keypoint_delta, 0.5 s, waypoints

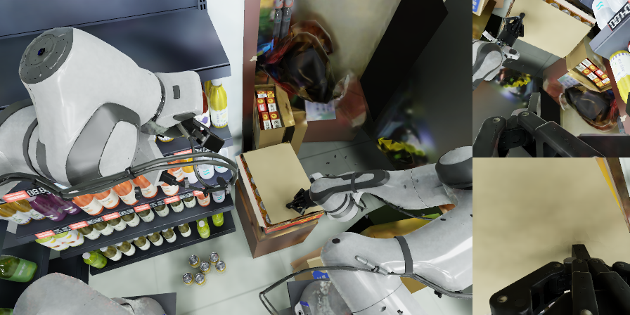R 239 1068 442, -58 81 5, -27 -14 -95, 0. L -67 443 357, 36 85 39, -73 0 68, 89. Camera 410, 0 84 55, 100 0 0

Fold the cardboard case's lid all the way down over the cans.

R500500504504501511501502502 L500500500
